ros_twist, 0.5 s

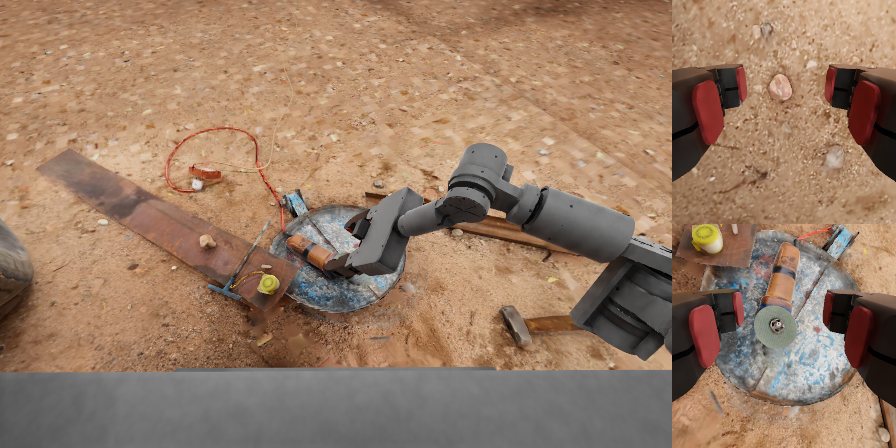R 604 -22 212, 38 38 -85, 88 -42 21, 106. L 146 779 48, 26 -4 -96, -18 -98 0, 106. Base. Camera 139 0 951, 59 0 -80, 0 -100 0

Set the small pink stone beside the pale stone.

right_twist: {linear: {x: 0.000, y: 0.000, z: 0.000}, angular: {x: 0.00, y: 0.00, z: 0.00}}
right_gripper: {position: 0.106}
left_twist: {linear: {x: 0.002, y: 0.003, z: -0.016}, angular: {x: 0.00, y: 0.00, z: -0.08}}
left_gripper: {position: 0.106}
cmd_vel: {linear: {x: 0.000, y: 0.000}, angular: {z: 0.000}}
